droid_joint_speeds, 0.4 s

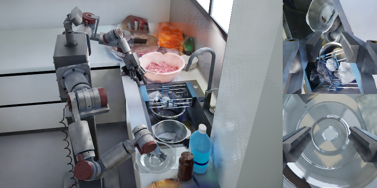R joints 88 -40 -58 -104 76 98 -36, 342 -443 236, 29 37 -88, 79 -61 0, 62. L joints 17 78 -25 -123 -52 98 8, 345 81 355, 36 -44 -82, -76 37 -53, 33. Camera 110 -1551 1405, 11 82 -56, 99 -14 0

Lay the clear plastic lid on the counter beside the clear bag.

[-0.02, -0.02, 0.00, 0.00, -0.02, -0.03, -0.03, 0.01, 0.01, 0.01, -0.01, 0.00, 0.01, 0.01, 0.01, 0.59]
